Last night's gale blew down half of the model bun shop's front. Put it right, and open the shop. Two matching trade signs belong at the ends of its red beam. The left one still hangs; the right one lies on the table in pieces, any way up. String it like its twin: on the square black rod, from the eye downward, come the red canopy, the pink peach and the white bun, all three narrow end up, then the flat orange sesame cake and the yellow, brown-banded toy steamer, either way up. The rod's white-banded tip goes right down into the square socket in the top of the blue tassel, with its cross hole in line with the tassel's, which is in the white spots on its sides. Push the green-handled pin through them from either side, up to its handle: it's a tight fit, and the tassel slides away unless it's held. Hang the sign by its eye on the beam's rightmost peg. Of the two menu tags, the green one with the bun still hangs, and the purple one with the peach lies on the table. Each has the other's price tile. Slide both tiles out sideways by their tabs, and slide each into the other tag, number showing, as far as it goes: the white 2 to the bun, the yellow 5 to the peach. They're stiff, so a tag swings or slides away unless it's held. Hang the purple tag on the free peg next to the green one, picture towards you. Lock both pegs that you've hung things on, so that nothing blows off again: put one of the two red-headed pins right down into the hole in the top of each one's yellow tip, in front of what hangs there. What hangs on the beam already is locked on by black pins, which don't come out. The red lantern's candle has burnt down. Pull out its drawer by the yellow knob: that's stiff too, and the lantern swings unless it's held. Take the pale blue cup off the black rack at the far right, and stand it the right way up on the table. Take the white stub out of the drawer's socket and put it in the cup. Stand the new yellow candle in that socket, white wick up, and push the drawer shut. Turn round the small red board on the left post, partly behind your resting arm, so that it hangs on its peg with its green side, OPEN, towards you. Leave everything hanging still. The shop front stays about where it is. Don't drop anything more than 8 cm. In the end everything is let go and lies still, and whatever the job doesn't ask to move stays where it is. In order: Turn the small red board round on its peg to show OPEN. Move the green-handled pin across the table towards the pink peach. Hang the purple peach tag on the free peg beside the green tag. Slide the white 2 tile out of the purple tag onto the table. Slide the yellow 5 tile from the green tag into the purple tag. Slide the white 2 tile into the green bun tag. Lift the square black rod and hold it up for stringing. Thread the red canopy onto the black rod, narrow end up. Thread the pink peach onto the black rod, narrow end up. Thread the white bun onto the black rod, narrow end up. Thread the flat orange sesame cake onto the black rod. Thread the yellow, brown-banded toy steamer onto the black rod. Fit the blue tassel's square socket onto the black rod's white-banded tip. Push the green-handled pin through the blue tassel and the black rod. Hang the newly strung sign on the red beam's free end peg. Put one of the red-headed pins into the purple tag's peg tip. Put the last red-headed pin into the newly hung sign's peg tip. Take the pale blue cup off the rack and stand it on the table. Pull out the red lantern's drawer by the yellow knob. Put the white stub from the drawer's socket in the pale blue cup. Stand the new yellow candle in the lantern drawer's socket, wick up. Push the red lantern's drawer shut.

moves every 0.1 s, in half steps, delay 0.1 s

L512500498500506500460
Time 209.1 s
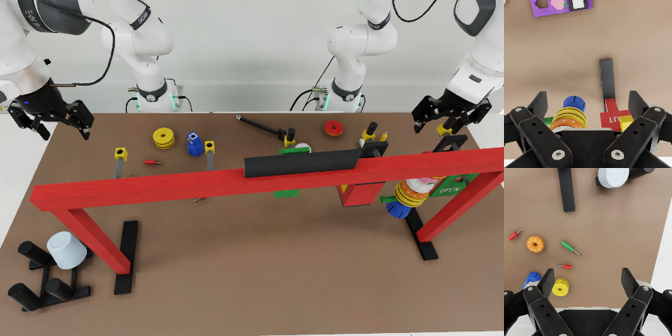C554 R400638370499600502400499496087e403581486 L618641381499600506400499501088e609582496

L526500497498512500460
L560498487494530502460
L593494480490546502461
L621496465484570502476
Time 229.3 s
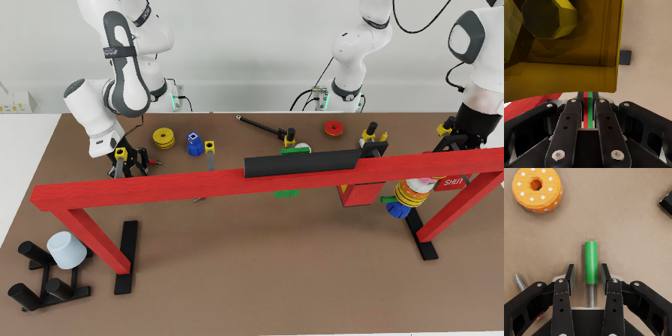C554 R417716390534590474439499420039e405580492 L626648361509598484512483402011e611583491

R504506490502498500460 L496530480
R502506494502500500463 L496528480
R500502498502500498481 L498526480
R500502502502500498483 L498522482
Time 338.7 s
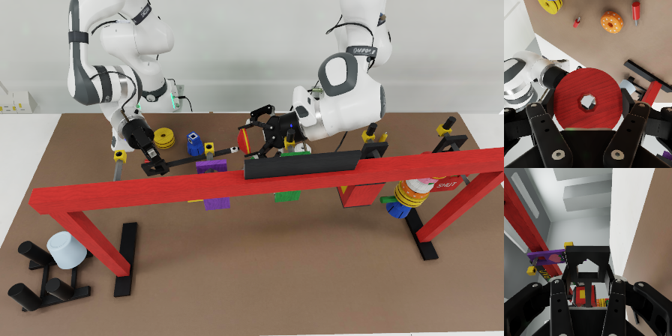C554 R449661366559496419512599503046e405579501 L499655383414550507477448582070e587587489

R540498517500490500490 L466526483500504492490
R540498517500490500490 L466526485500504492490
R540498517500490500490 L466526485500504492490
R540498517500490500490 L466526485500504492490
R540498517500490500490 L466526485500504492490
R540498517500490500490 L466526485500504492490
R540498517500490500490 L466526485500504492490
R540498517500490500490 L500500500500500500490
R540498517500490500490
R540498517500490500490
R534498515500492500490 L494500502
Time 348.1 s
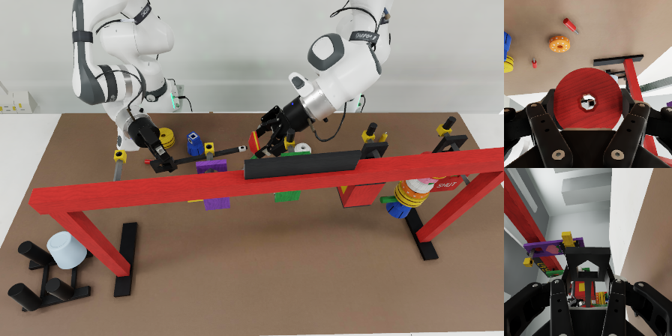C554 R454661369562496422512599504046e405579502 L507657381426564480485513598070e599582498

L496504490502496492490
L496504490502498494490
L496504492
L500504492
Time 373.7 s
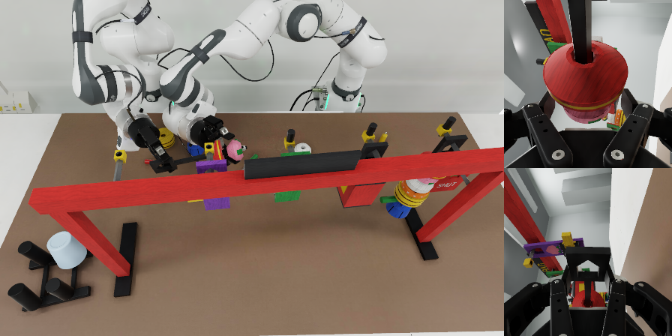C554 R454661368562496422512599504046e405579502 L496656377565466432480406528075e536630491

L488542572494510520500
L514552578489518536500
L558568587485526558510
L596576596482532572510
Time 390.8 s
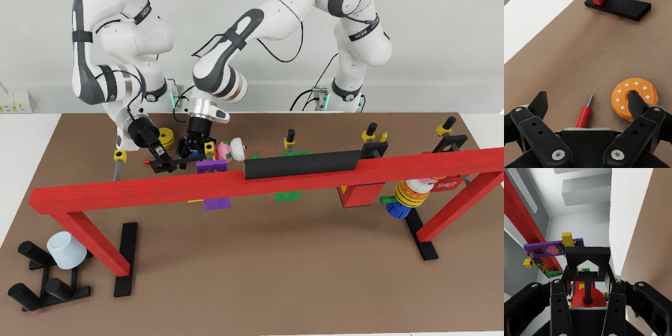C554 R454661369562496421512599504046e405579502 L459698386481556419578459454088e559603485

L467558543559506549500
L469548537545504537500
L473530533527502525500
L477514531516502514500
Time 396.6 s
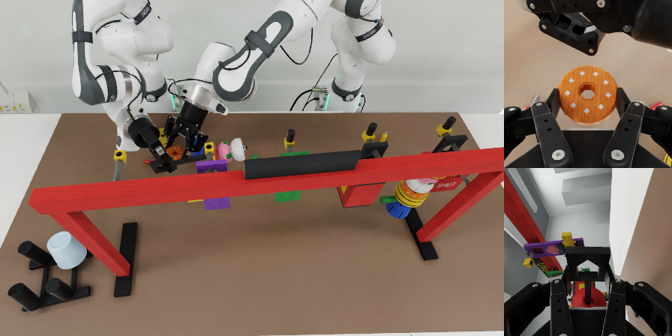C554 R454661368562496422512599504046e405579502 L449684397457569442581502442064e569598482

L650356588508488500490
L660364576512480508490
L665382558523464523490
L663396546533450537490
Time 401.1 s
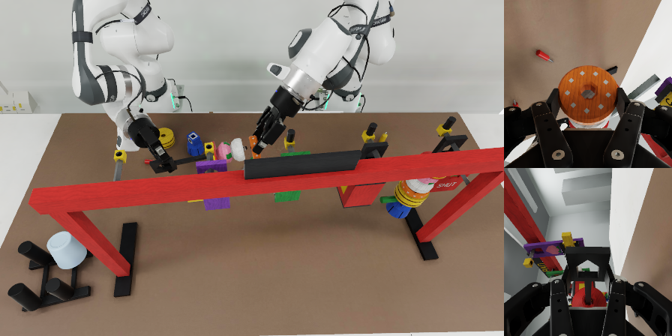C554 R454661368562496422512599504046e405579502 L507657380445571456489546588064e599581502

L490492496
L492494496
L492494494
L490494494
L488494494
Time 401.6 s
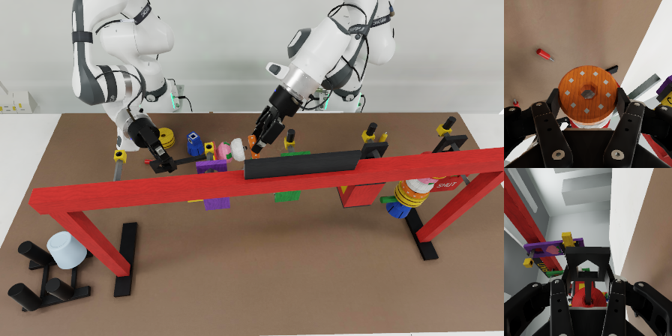C554 R454661368562496422512599504046e405579502 L506657380445571456489546588064e599581502

L486496494
L484498494
L482500492
L480502490
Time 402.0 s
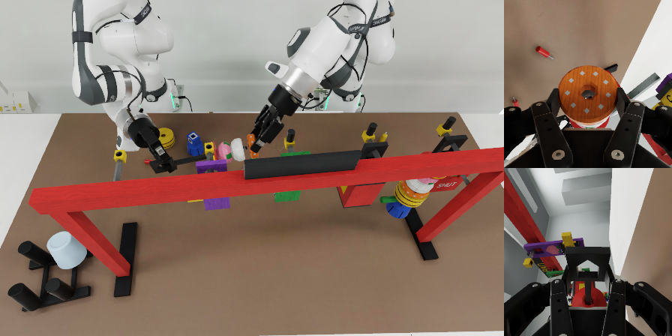C554 R454661368562496422512599504046e405579502 L505656380445571456489546588064e599581502

L478504487
L478506487
L478508485
L480508484
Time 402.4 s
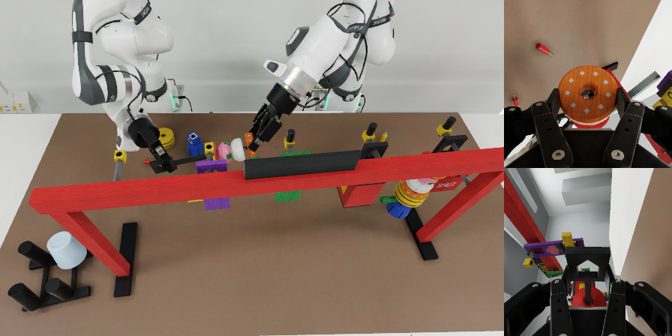C554 R454661368562496422512599504046e405579502 L504655381444571456488546588064e599581503

L482510482
L482510482
L482510482
L482510482
L484510482
L484510484
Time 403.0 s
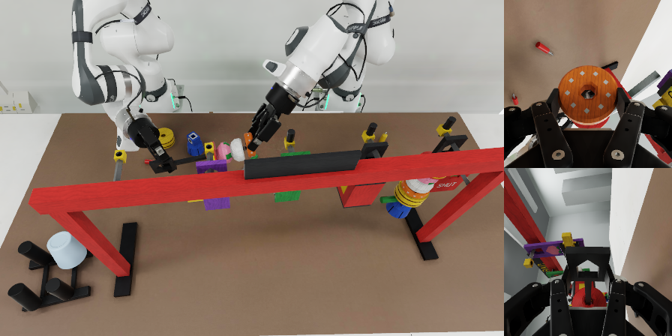C554 R454661368562496422512599504046e405579502 L503655380444570456488546588064e598581502

L488508488
L494504492
L502502496
L506500500
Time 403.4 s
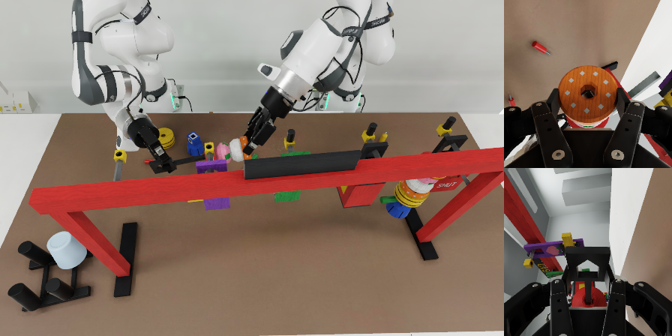C554 R454661368562496421512599504046e405579502 L501657378445571456488546588064e596582500

L510498502
L510498502
L508498502
L508498502
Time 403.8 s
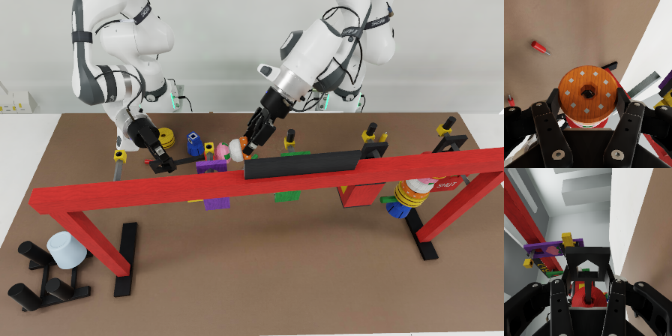C554 R454661368562496422512599504046e405579502 L501657378445571456488546588064e595582500

L508498504
L506498504
L504498506
L504500506
L504500506
L490500502
L476502497500502502490
L464504495
L454504493500504504490
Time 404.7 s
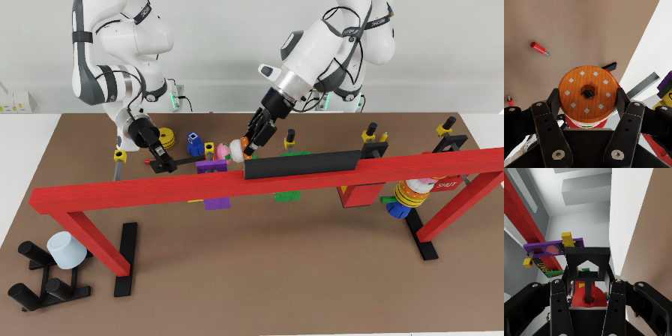C554 R454661368562496422512599504046e405579502 L501657378445571456488546588064e595582500

L456504491
L460506489
L466506489
L470506489
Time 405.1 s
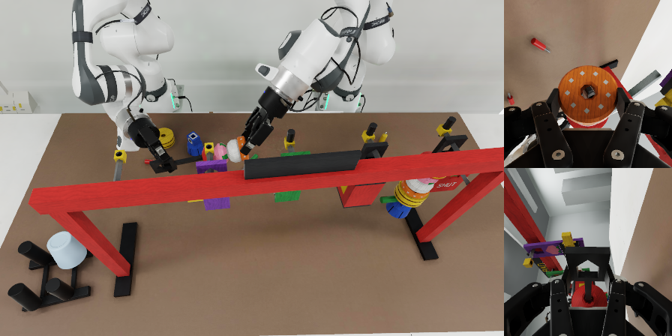C554 R454661368562496422512599504046e405579502 L499657378444570456488546588064e594582499

L474504489500504502518
L476504491500504502518
L482504494500502500518
L490502496500502500514
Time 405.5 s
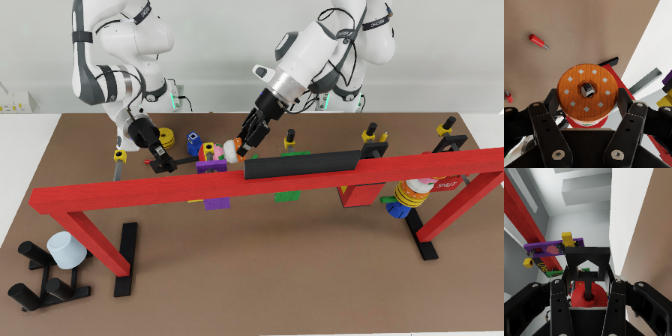C554 R454661368562496422512599504046e405579502 L496657377443570456489546588080e593583498

L502496502
L512490508
L526478517
L537466525
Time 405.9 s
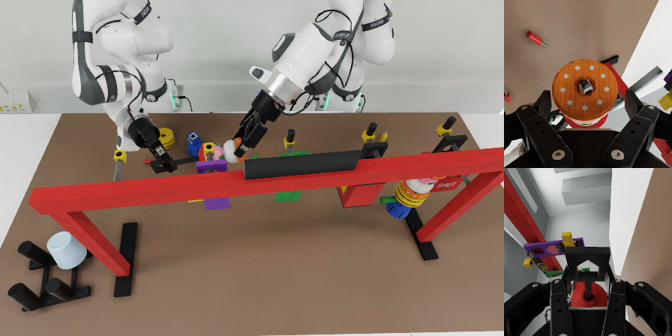C554 R454661368562496422512599504046e405579502 L494657376443569456489546588081e592583497

L543452541
L549440555504498498500
L528442579510492498500
L508448594516488500500
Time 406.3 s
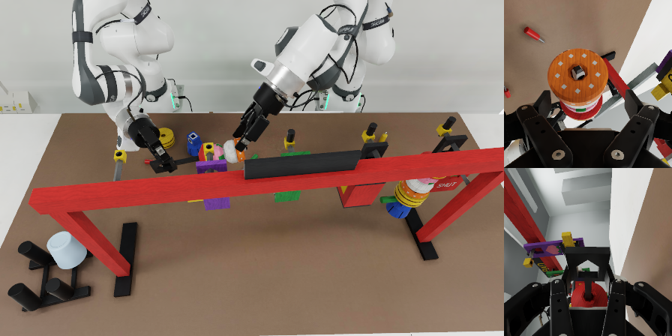C554 R454661368562496422512599504046e405579502 L495651378442569456489547588081e594582499

L467470613524482501506
L435492622528478501506
L413524624528474501506
L405546618528472501500
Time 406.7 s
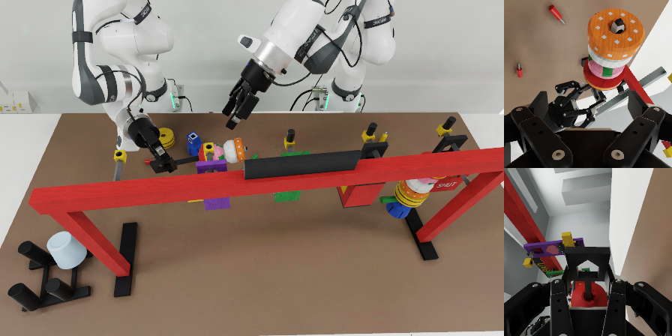C554 R454661368562496422512599504046e405579502 L484646395445573460480535592088e596581504

L405568606528470499500
L406586594526470497500
L404600584524470497500
L400604578524470499500
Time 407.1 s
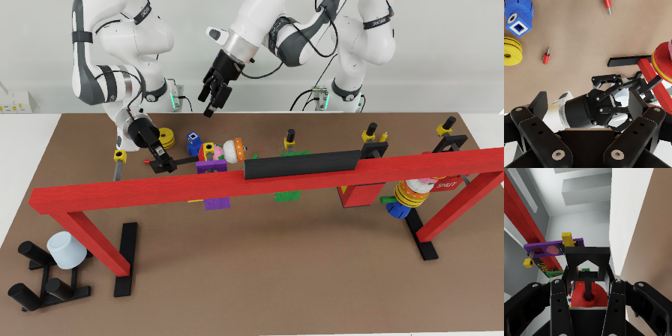C554 R454661368562496422512599504046e405579502 L469654410449578464470523592088e592582504

L396610574522472499500
L396612572520472500500
L398618568518474500500
L400622566516474500500
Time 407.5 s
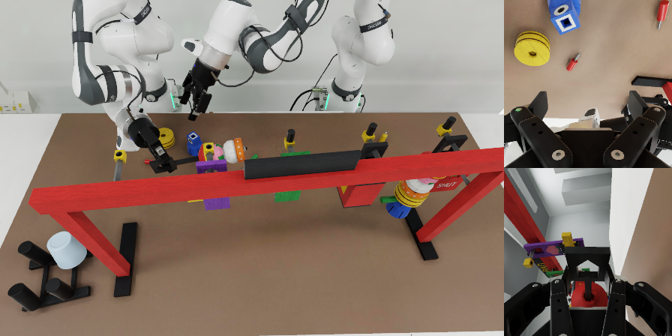C554 R454661368562496422512599504046e405579502 L453671424454583468458512590088e581586498

L407628558514476500500
L411632552512476500500
L421626540510480500500
L431616532506482502500
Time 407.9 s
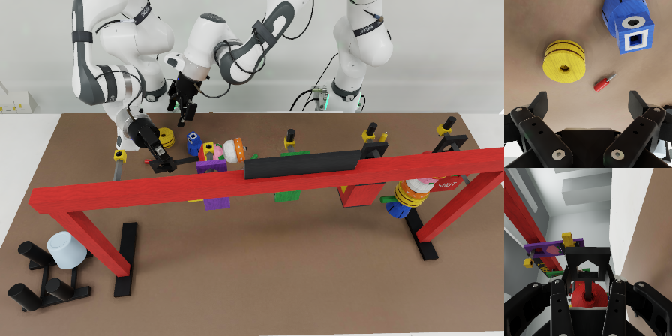C554 R454661368562496422512599504046e405579502 L440692435459586472448503585088e567594494

L448586519502486502500
L464560507500488502500e456540487
L480526498498492502500e480522488
L492504490496494504500
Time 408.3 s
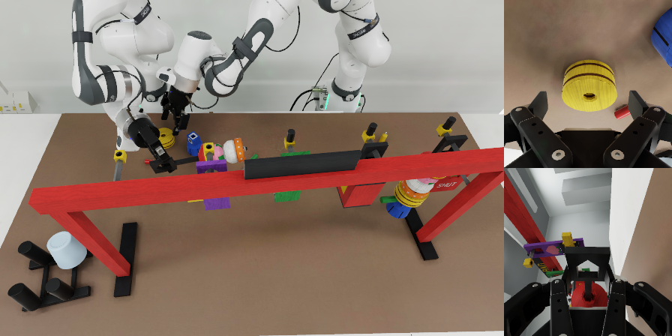C554 R454661368562496422512599504046e405579502 L431707441461588473444500583088e556602493

L500492490498496504500
L504490492
L506490494
L506492496
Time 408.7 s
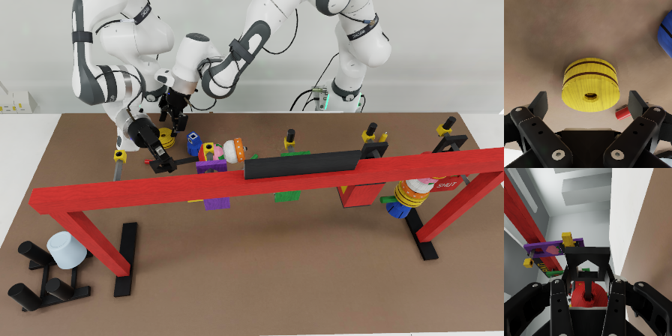C554 R454661368562496422512599504046e405579502 L430708440460588472443500582088e555603492

L506492498
L506494500
L506496502
L508496502
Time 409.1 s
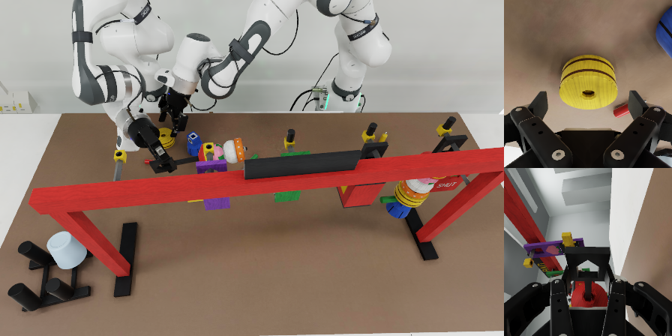C554 R454661368562496422512599504046e405579502 L430707439460587471442500581088e556603491

L508498504
L508498504
L508498502
L508498502
L508498502
L506498502
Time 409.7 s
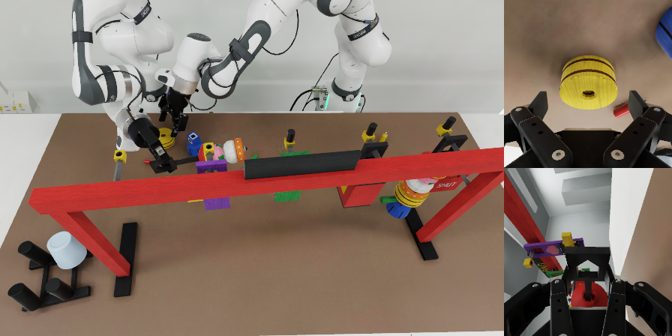C554 R454661368562496422512599504046e405579502 L430707439460587471442500581088e556603491

L504498500
hold
hold
hold
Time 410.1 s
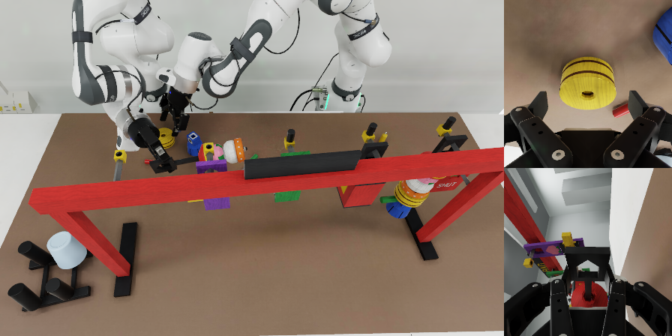C554 R454661368562496422512599504046e405579502 L431707439460587471442500581088e556603491

hold
L496508498
L494514496
L486526492
L480536488
L472548481
L465556477
L461554475
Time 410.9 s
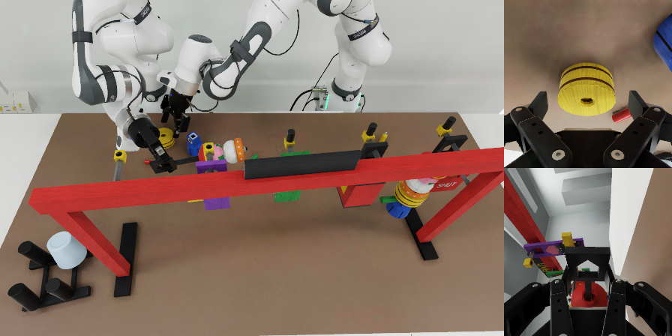C554 R454661368562496422512599504046e405579502 L432710439460587472442500581088e556604491

L457550473
L459540475
L462532479
L466526481
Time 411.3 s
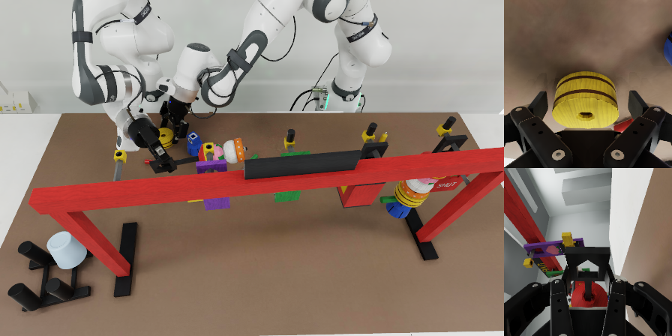C554 R454661368562496422512599504046e405579502 L430715438460588472442499581088e553607489

L470522483
L472518485
L474516485
L476514487
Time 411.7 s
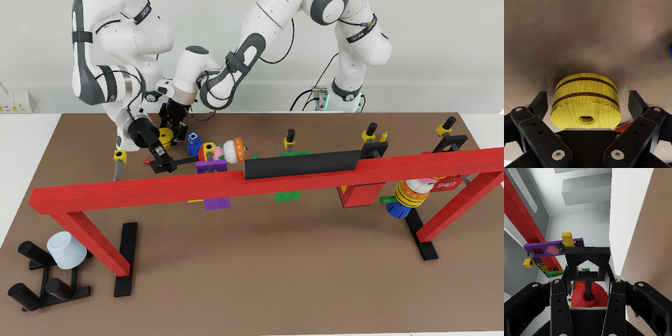C554 R454661368562496422512599504046e405579502 L429717437460588472442499581088e551609488

L476514487
L476512487496500500460
L480510492498500500460
L486504498498500500460
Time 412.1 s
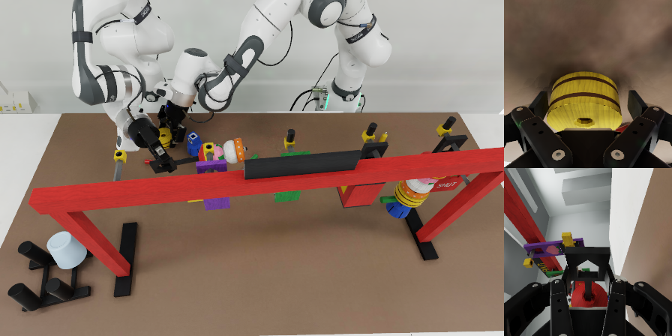C554 R454661368562496422512599504046e405579502 L426718436460587471442500581072e550611488

L496502500498498498460
L504502502500498498460
L506502502500498498460
L508492502
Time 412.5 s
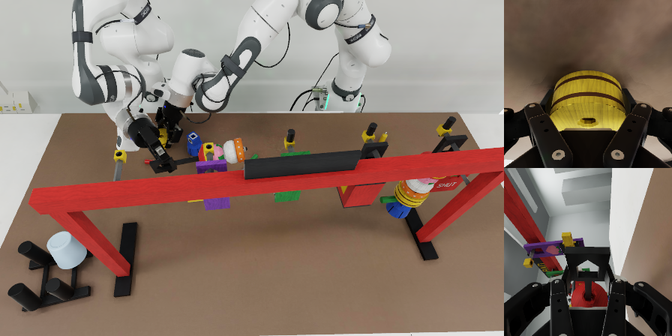C554 R454661368562496422512599504046e405579502 L425718435459586471442500581072e549612488

L508482502
L510460504
L512438508502500498490
L524402521506502502490
L535372533510504504490
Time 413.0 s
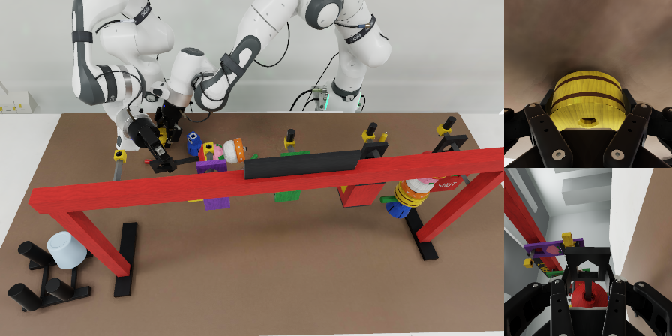C554 R454661368562496422512599504046e405579502 L424715435459586470441500581072e551610488

L559344549516504508490
L585330560520506508490
L613328563524506511490
L631330559528504511490
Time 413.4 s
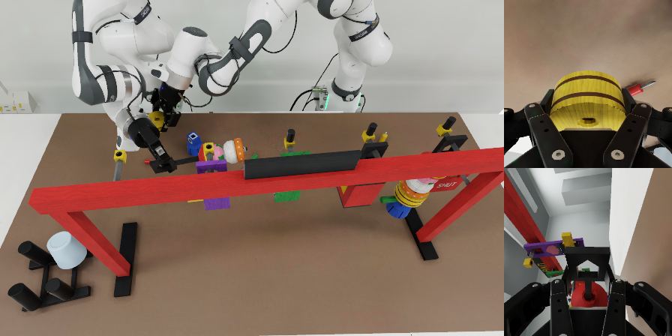C554 R454661368562496422512599504046e405579502 L425696439454585476441491580072e559602490

L647338544532498513490
L657348528534492515490
L666362508536480517490
L670374492538472519490
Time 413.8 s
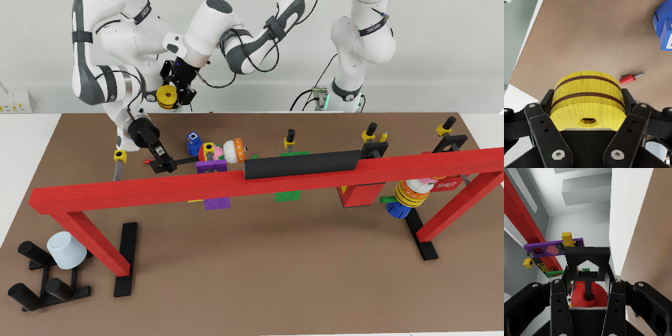C554 R454661368562496422512599504046e405579502 L440672443446584491440470574072e577588496

L673388474540460521490
L673400462541452523490
L671416444541440529490
L670430432543434533490
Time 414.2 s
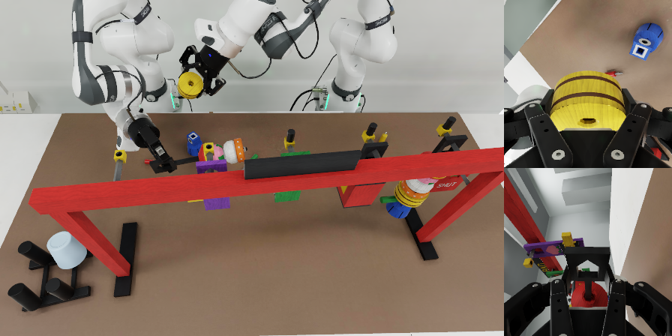C554 R454661368562496422512599504046e405579502 L460654435438578497431447549072e592582507

L664450420541426539490
L660464414541420543490
L650480404537416549490
L645492395533414553490
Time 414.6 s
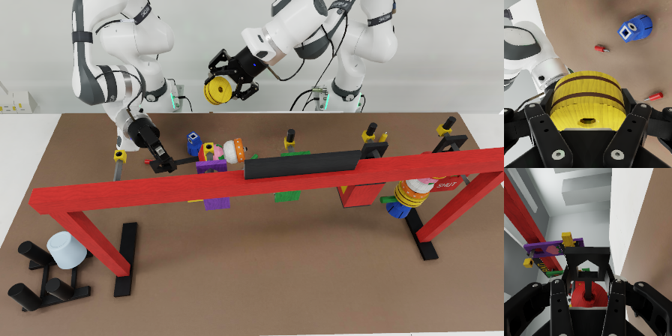C554 R454661368562496422512599504046e405579502 L481646418426566487433426509072e602580515

L635510387527418553490
L627524383519424552490
L611538383513432550490
L597550378511436546490
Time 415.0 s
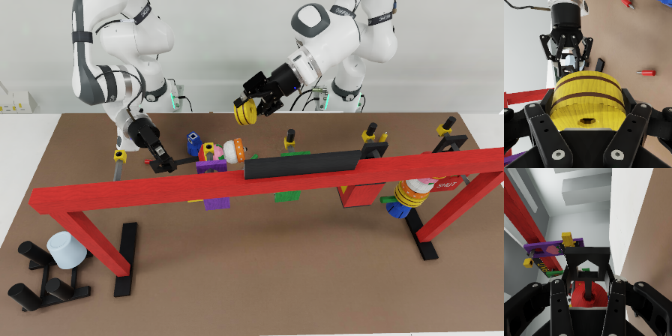C554 R454661368562496422512599504046e405579502 L499646399419546463462412472072e605580515

L567556388507446536490
L543552395505456528490
L510534420502470518490
L487518444500482512490
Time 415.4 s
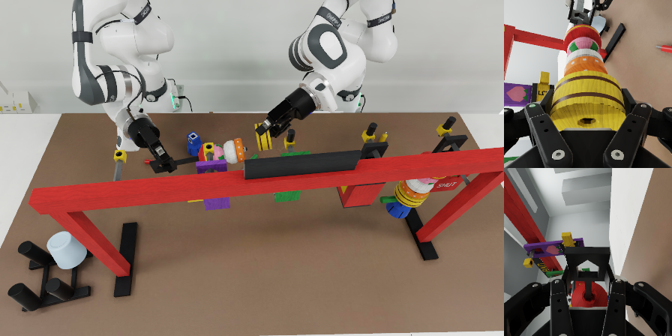C554 R454661368562496422512599504046e405579502 L509655382424532443492409459072e601580507

L481506468498490506490
L480498482496494502490
L488494494
L496494500
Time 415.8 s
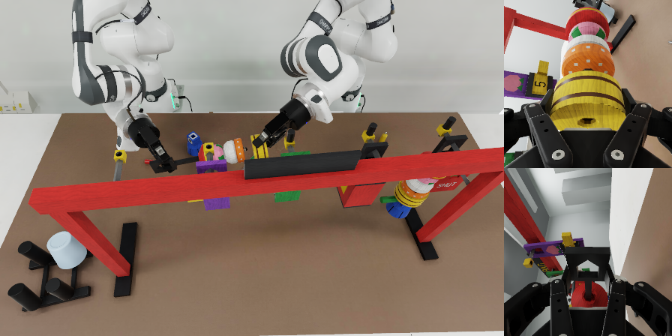C554 R454661368562496422512599504046e405579502 L506656377425531441496409458072e598581502

L502496504
L506498504
L506498504
L506498504
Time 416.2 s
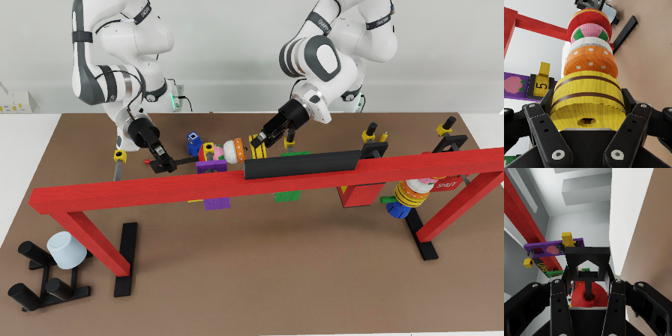C554 R454661368562496422512599504046e405579502 L505656377425530441496409459072e597582501

L506498506
L506498504
L508498504
L508496502
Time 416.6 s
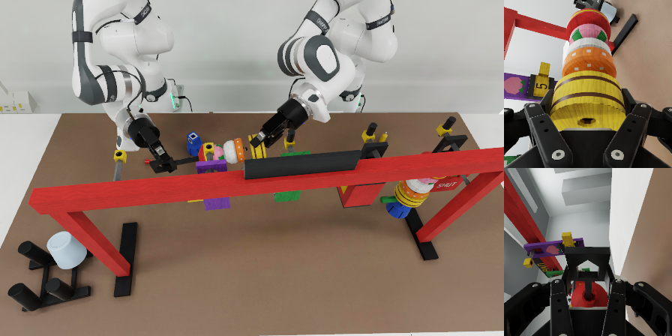C554 R454661368562496422512599504046e405579502 L505656377426530440496408460072e597582501

L506494502
L504494504
L502494504
L502494506
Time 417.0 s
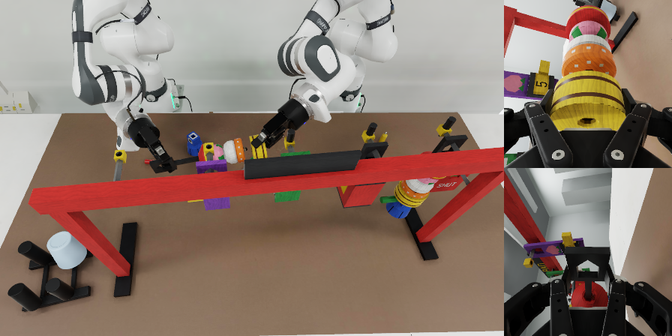C554 R454661368562496422512599504046e405579502 L506656377427530439496408460072e597582501

L502494506
L502496504
L502500504
L502502504
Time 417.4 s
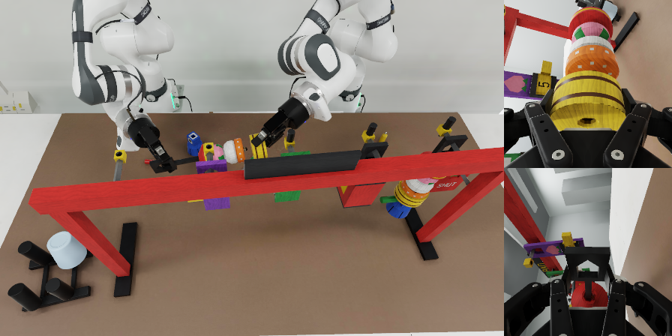C554 R454661368562496422512599504046e405579502 L506655377427530439496408461072e598581502

L502504504
L502504504
L496504504
L490504502
L486500504
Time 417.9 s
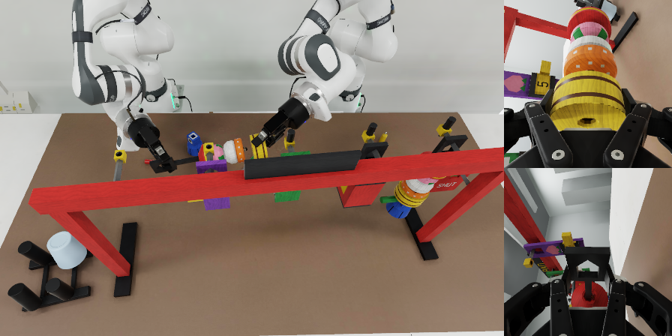C554 R454661368562496422512599504046e405579502 L506656378427530439496408460072e598581502

L482498506
L486498502
L490498500
L492498496
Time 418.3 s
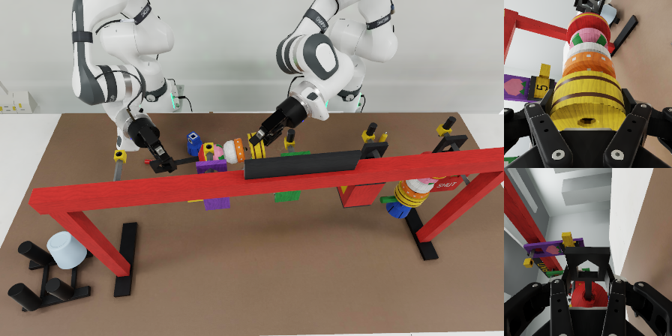C554 R454661368562496422512599504046e405579502 L504656379426530439496408460072e598581502

L494498496
L494498496
L494498496
L494498496
L494498496
L494498496
